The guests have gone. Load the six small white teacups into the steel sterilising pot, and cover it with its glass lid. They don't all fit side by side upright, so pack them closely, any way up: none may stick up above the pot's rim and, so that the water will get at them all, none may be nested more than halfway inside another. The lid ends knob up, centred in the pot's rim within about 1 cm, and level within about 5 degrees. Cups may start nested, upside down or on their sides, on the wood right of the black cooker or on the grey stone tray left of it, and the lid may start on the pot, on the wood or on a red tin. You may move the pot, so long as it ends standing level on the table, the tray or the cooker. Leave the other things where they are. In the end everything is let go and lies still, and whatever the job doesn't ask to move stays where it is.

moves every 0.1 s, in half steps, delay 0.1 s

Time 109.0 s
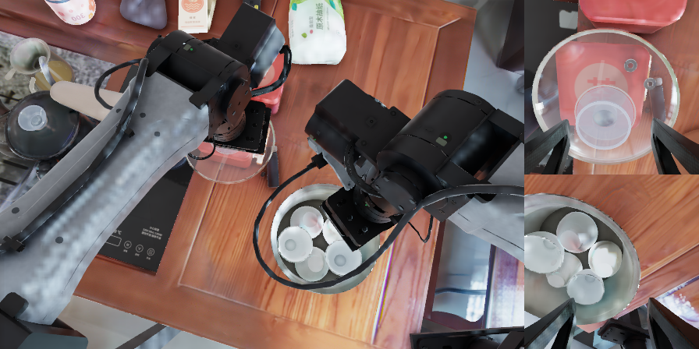C575 R536625270504600492583502556062 L489634299499599516599504486071

R529506587502534499500 L493514500
R522506563502524499500 L494512499
R521508566502524499500 L497506499
R523512569503524498500
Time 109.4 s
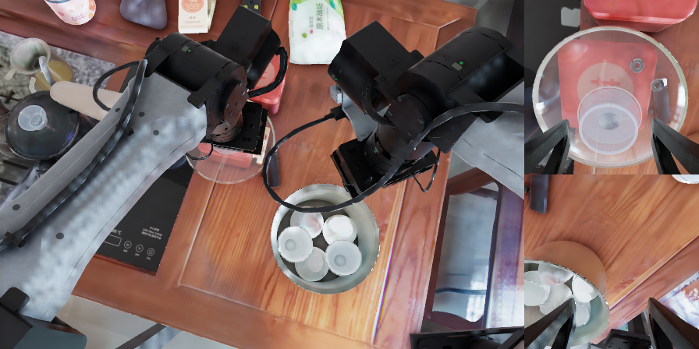C575 R539626283502600492591502541062 L488635300498599515599504486071

R525514585504528499500
R526514569504524499500
R527518571504522499500
R523520576504522499500
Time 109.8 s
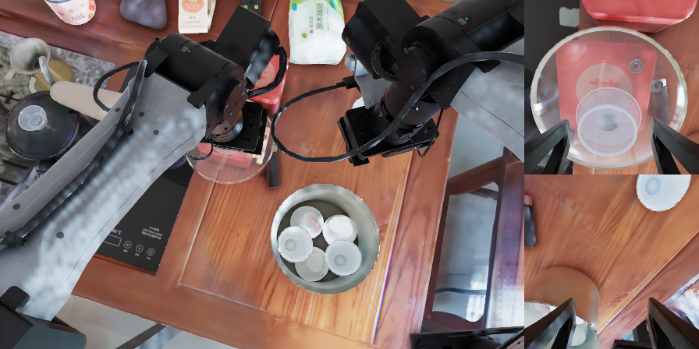C575 R542628294501600493596502530062 L488635300499599515599503486071

R523524589506524498500
R523524572503520498500
R527530567503518498500
R523528562504516499500
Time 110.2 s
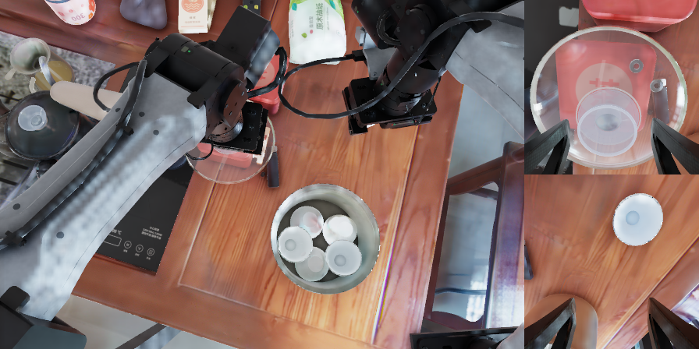C575 R544632305499600494598502520062 L488635299499599515599503486071

R522530563506516498500
R521530558506514498500
R521526551506512498500
R517524542506510498500
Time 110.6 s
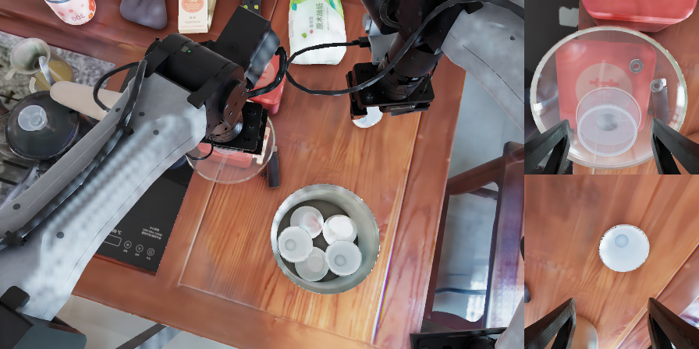C575 R546636313499600495599502513062 L488635299499599515599503486071

R514522534505508497500
R514522527503508498500
R513524525503506498500
R514522524505506497500
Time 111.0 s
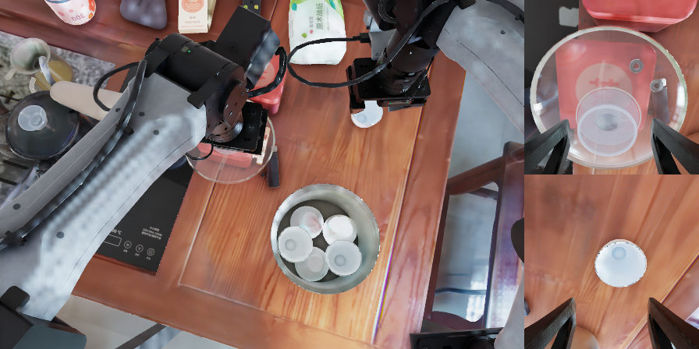C575 R547639316498600496599502510062 L488635299499599515599503486071

R514524524505506497500
R516526523503506498500
R515524519502504496500
R516522513
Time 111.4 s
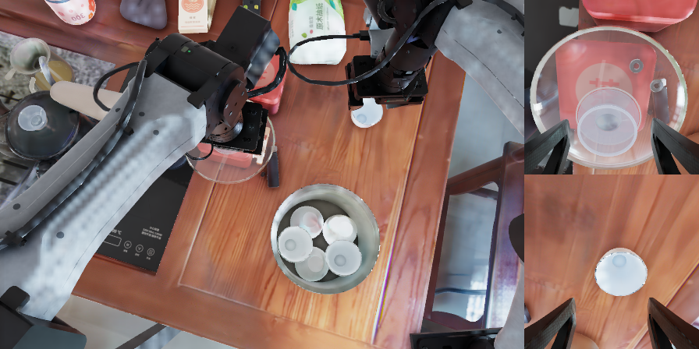C575 R547640318498600497600503508062 L488635299499599515599503486071

R515518511
R514514510
R516514509
R516514509
R515514507
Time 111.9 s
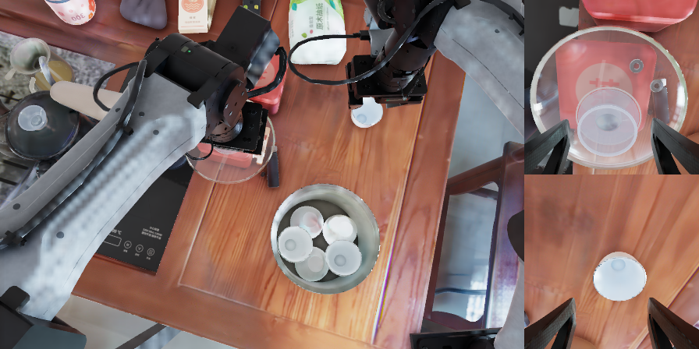C575 R547641319498600498600502508062 L488635299499599515599503486071

R511510505
R506506501
hold
hold
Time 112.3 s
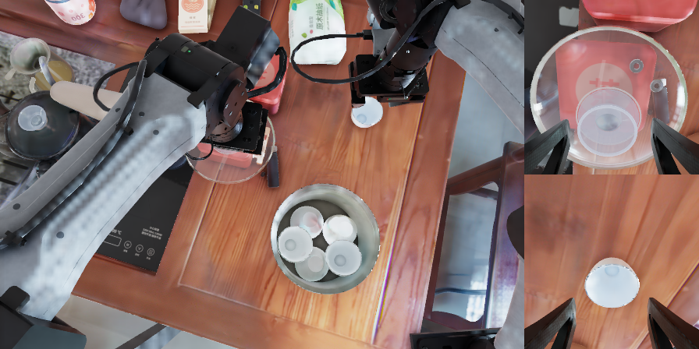C575 R549642320499600498600501507062 L488635299499599515599503486071

hold
hold
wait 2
R499510496498500501510 L502500499500500500494
R502520492498500501510 L500500500500500500494
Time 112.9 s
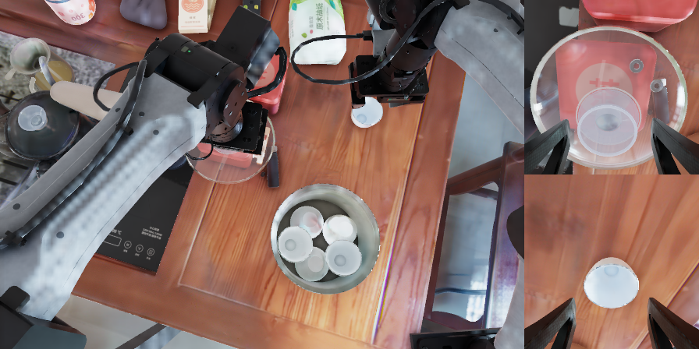C575 R549643320500600498600501507064 L488635299499599515599503486070

R502530492500500500506 L500500500500500500487
R499530498 L500500500502500499487
R496520508507500503500 L500498500500500500487
R495514513508500504500 L500498500502500499487
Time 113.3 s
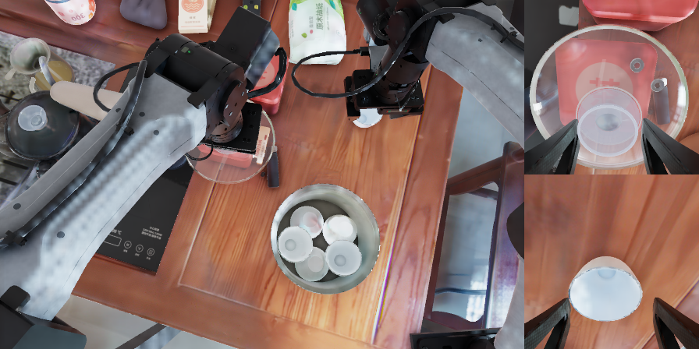C575 R550650317501600494600499507071 L488636299499599514599503486053

R495502513508500504500 L502494503502500499487
R495496511508500504500 L502494503502500499494
R496492508505500504500 L502484503502500499494
R496490505 L502474503502500499494
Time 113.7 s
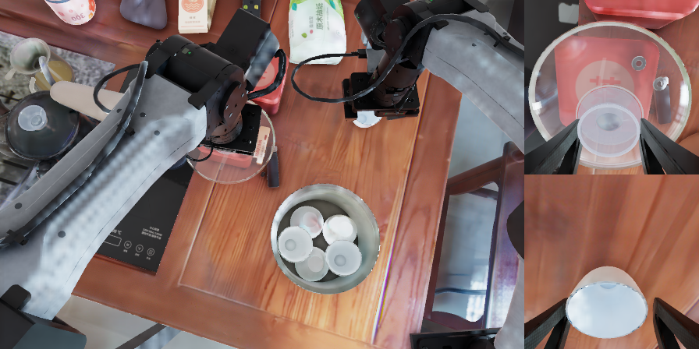C575 R550652318500600496600500507071 L488636299499599514599503486051

R496486505 L508454497503500498504
R496486505 L510438493
R496486505 L518430470
R496486505 L525426449
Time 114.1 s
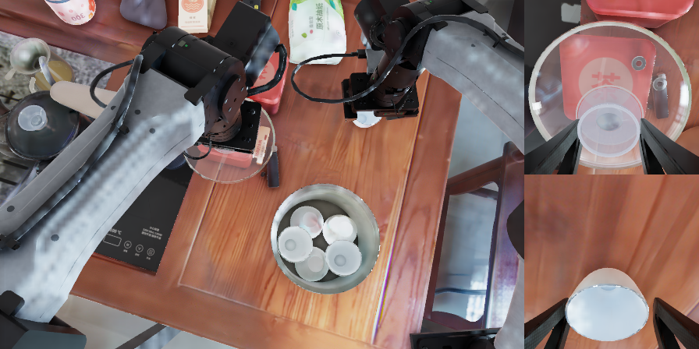C575 R550652318500600496600500507071 L488633298498599513599503486051

R498486504 L529424436505500497500
R498486504 L525418424507502495500
R498488504 L516422421507500495500
R498488504 L505432416
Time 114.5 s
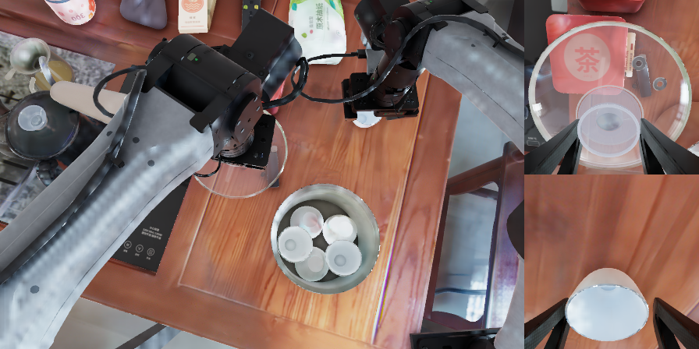C575 R550652318500600496600500507071 L492625290500599514599502483051

R498488504 L496440413502496499500
R498488504 L486446413
R498490504 L480448414502494499500
R498494501 L470452421503492498500
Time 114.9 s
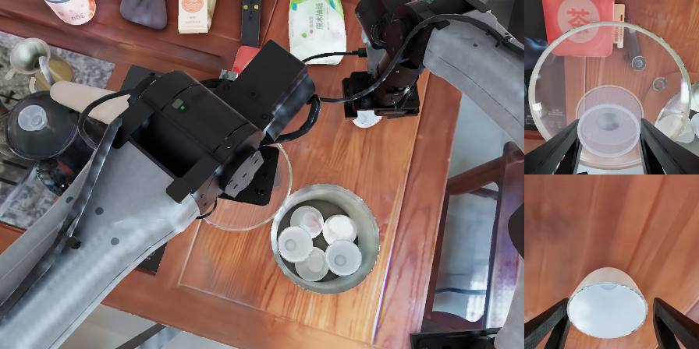C575 R550651318500600497600500507071 L492618277501599513598502482051

L468456432503490498500
L467462442503490498500
L473470453503490498500
L478476462504492499500
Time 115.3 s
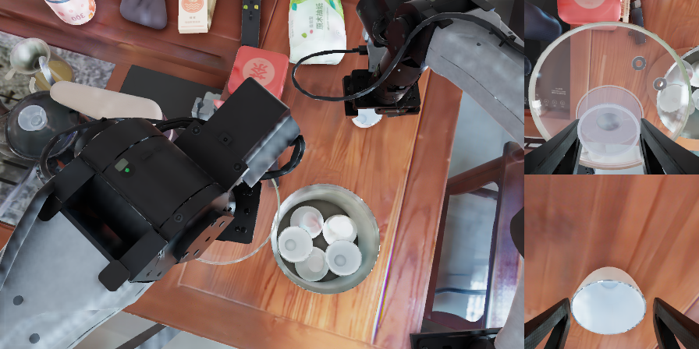C575 R550651319500600498600501507071 L488612266501599512599501485051

L483480468504494499500
L485480474504494499500
L484482477504494499500
L484482480504494499500
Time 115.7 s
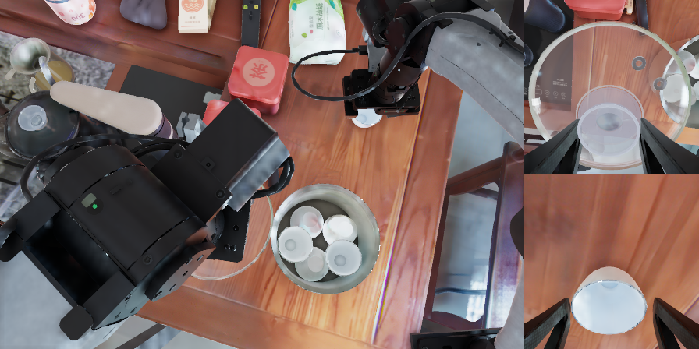C575 R550651318499600498600501507071 L485611262501599512599500488051

L484482480504496499500
L486482480
L487482482
L490484485
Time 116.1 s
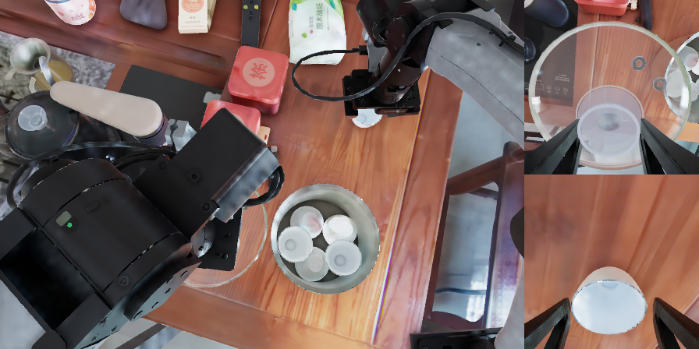C575 R550651318499600498600501507071 L484610260501599512599500489051

L493486490
L494488492
L497490492
L495490493
L495490493
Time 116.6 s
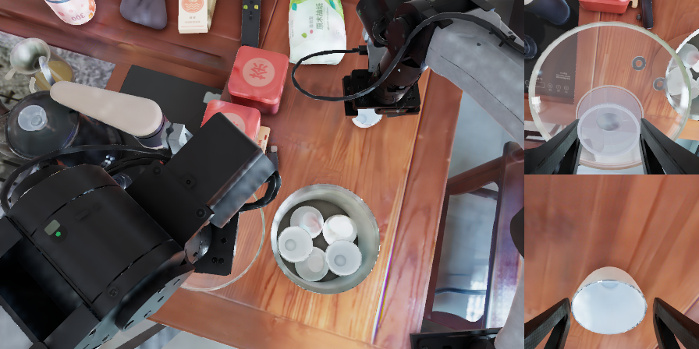C575 R550651318499600498600501507071 L483609259501599512599500489051

L497490495
L497492499
hold
hold
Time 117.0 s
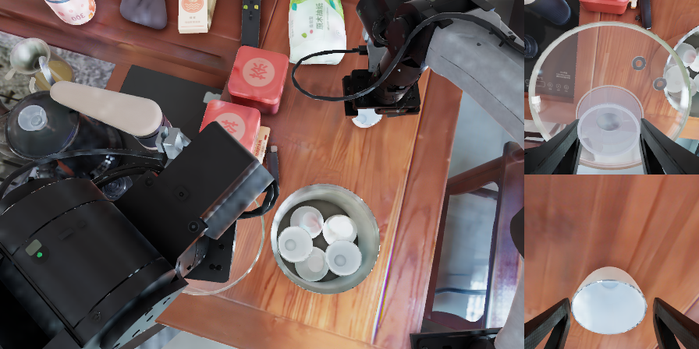C575 R550651318499600498600501507071 L483608258502599514599500489051

hold
hold
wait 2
R500500500500500500494
R500500500500500500494
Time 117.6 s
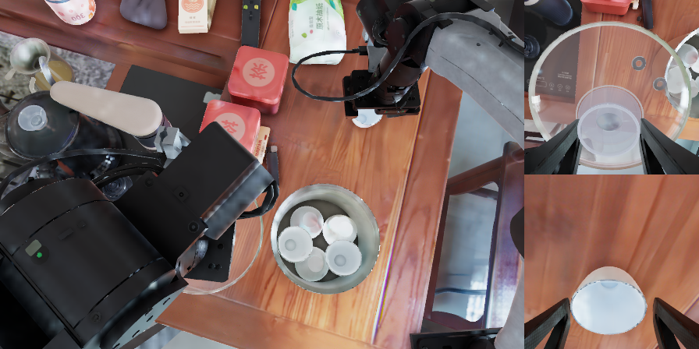C575 R550651318499600498600501507070 L482608258501599514599500490051

R500500500500500500487
R500500500500500500487
R500500500500500500487
R500500500500500500487
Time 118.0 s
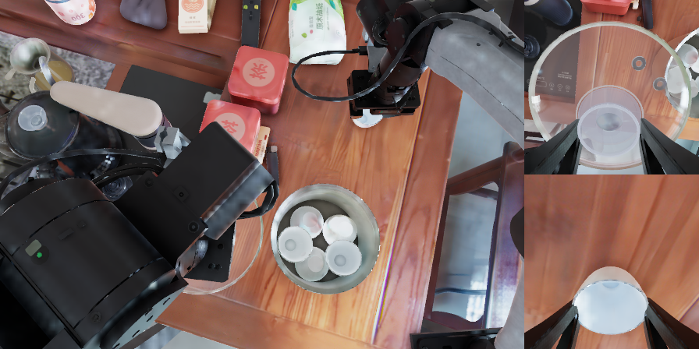C575 R550651318499600498600501507055 L482608258501599514599500490051

R500498500500500500494
R501498502500500500494
R500488500500500500494
R500478500500500500504
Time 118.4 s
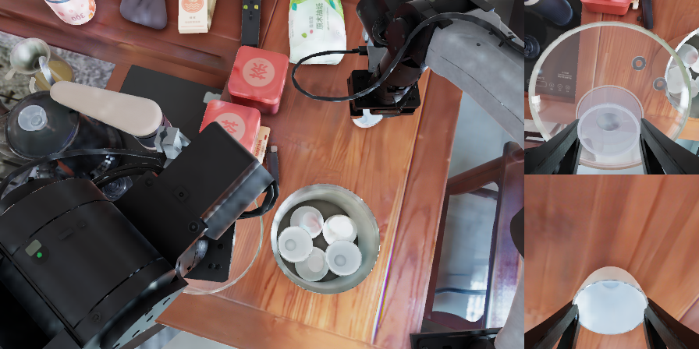C575 R550651318499600498600501507055 L482608258501599514599500490051

R497458495500506500500
R494438492502510499500
R483414468503516501500
R475398442503522501500
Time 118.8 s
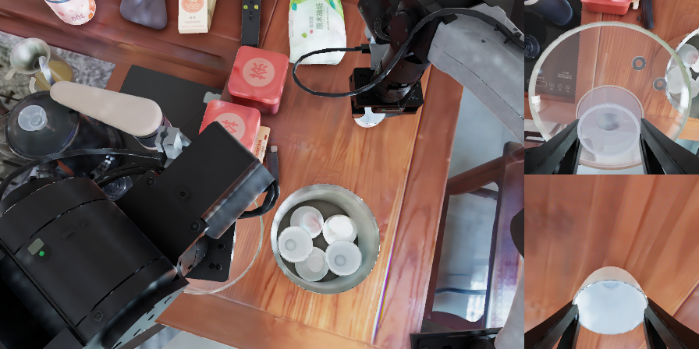C575 R550647317500600496600500504055 L483608258501599514599501490051

R461390412503524501500
R453398394500524500500
R459424395496522498500
R467444406495520496500
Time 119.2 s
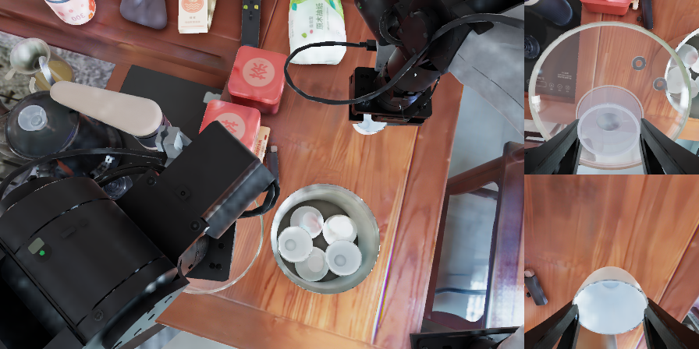C575 R543630306498600500600502496055 L483608258501599514599500490051

R474458416495520496500
R476462419496518498500
R475460418499516498500
R472458417501514502500
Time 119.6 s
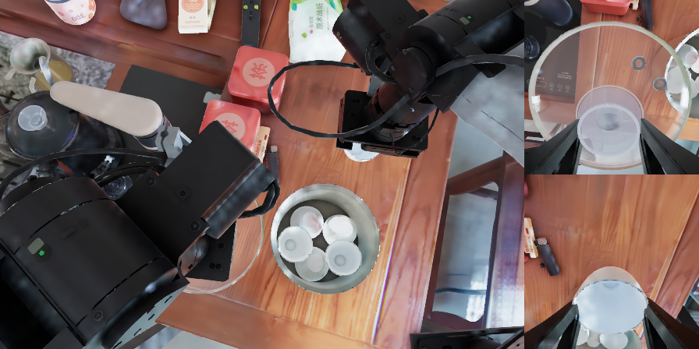C575 R538623293498600499599501489055 L483608258501599514599500490051

R473466422501512502500
R477476431501510502500
R481486445500510500500
R484492455499508498500
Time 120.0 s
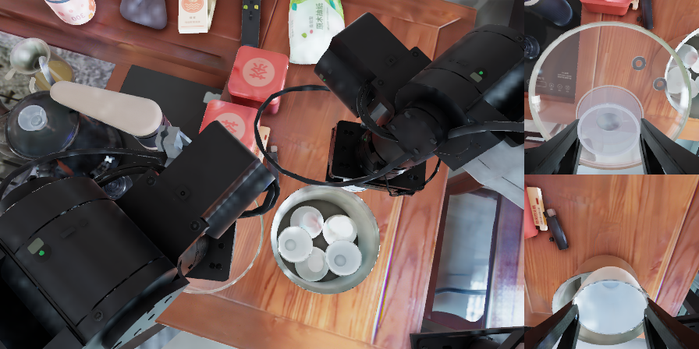C575 R533618281496600500599504487055 L483608258501599514599500490051

R488492465499508498500
R492494474
R497498478499506498500
R498504480
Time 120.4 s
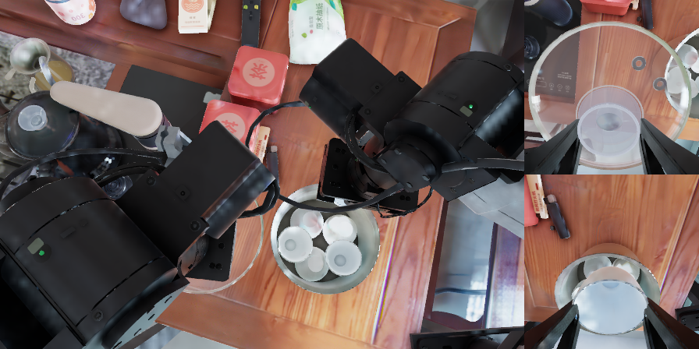C575 R530617276497600500599503484055 L483608258501599514599500490051

R496508481498504497500
R493508483
R491508487499504498500
R494508487
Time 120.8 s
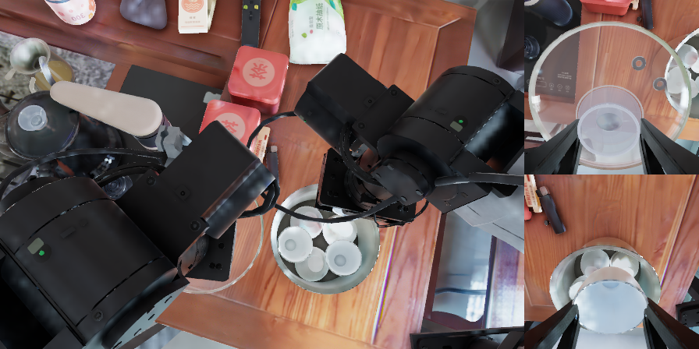C575 R530619273498600498599502483055 L483608258501599514599500490051

R494504492
R495502496
R494498499
R494498499
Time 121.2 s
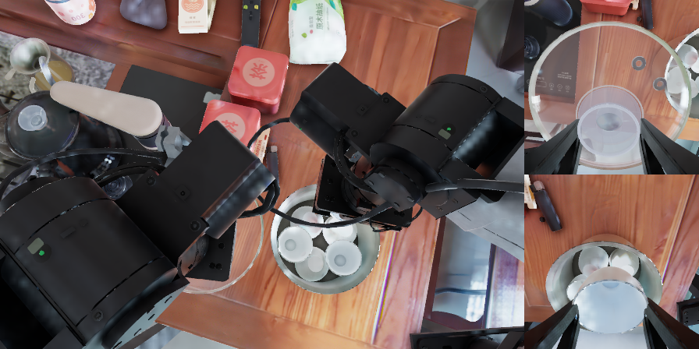C575 R530620272499600497598501482055 L483608258501599514599500490051

R496498498
R496498498
R497498499
hold
